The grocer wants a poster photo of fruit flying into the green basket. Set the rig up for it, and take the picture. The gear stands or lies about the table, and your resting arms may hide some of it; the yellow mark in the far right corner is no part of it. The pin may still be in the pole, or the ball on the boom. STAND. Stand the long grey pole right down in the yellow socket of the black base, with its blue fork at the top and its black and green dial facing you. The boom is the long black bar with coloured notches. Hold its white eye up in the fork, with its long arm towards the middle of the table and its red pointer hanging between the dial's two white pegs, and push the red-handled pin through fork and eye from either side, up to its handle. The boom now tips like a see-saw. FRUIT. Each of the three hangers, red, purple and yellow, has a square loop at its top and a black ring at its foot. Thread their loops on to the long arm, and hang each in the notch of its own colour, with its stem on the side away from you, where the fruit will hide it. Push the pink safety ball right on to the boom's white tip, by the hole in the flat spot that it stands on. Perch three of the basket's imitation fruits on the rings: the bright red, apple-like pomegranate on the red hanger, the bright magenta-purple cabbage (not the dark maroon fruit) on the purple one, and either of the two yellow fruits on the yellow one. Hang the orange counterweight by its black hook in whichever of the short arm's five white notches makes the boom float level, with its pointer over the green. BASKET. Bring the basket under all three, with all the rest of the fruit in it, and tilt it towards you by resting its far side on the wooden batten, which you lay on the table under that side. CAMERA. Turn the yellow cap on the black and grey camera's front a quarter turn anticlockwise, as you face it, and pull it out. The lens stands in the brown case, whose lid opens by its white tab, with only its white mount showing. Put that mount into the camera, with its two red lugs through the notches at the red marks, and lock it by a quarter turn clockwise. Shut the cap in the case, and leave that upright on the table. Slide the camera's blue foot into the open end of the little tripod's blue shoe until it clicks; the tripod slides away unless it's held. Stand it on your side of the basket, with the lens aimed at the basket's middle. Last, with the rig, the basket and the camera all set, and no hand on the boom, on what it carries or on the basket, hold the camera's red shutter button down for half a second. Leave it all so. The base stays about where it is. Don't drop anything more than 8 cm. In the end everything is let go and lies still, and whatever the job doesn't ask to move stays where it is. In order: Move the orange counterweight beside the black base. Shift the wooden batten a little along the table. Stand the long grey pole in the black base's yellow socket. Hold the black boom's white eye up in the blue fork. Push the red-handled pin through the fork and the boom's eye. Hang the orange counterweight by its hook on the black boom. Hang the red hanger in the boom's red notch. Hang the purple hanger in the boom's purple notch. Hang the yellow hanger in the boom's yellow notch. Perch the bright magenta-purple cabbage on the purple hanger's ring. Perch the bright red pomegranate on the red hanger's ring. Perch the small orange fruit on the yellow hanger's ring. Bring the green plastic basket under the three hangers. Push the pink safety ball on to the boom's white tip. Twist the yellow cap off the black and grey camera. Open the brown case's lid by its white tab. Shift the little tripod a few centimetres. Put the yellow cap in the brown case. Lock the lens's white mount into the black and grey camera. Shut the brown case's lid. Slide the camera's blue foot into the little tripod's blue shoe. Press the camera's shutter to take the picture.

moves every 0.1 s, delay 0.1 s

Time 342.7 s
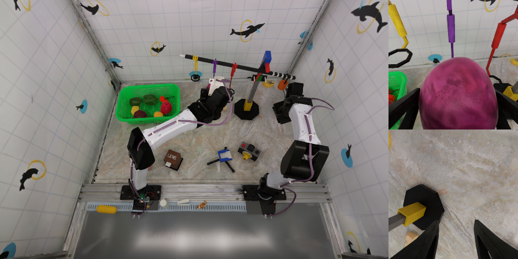C560 R604693382512592538525534409036 L520659396509534594599505489072

L495474530509498492500
L495474525509499492500
L498478522508500493500
L499481521507500493500
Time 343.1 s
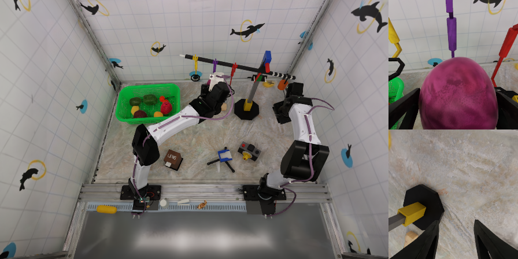C560 R604693382512592538525534409036 L520660403508531595599504490072

L498484521507499494500
L497483519507499494500
L497481517507499494500
L496478516507499493500
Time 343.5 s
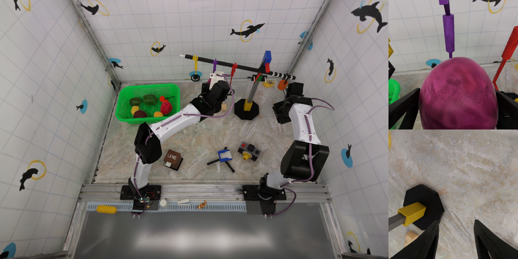C560 R604693382512592538525534409036 L521663407508532594599504490072

L496478516507498493500
L495480517507498494500
L495480515507498494500
L495481513507499494500
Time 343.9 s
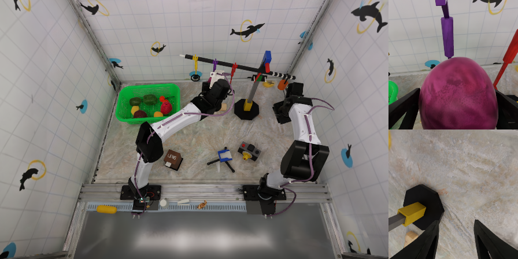C560 R604693382512592538525534409036 L521663409508531595599503490072

L495479512507499494500
L495480511507499494500
L495480511506499495500
L495480510506498495500
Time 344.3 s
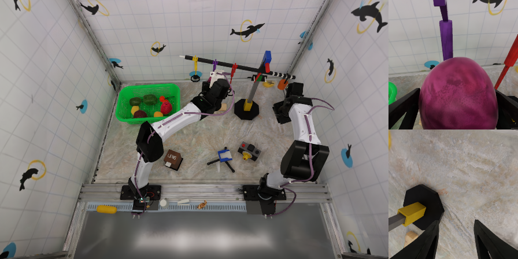C560 R604693382512592538525534409036 L521663410509531595599503490072

L494481510506498495500
L494481509506498495500
L494481508506498495500
L496484506505499496500
